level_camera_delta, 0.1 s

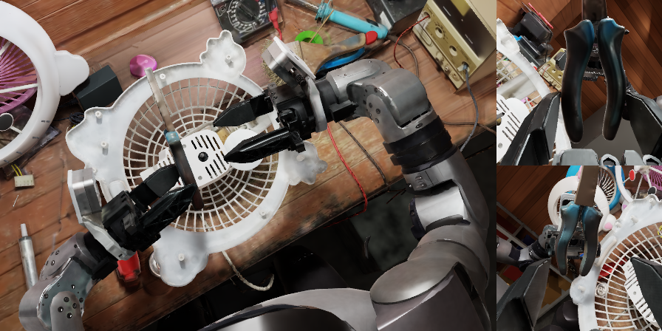R -24 580 183, -94 9 -34, -21 64 74, 71. L -77 593 136, 77 -19 60, 30 -73 -62, 55. Camera 778, 0 97 25, 100 0 0

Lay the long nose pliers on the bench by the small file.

R503494499493502504499 L509496500504504496485
